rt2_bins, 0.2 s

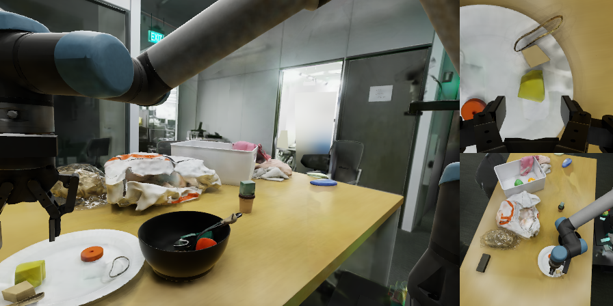R 533 420 84, 0 1 -100, 30 95 0, 54. Camera 103 481 271, 62 -77 -13, -77 -63 7

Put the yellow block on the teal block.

0 127 128 122 127 129 131 94
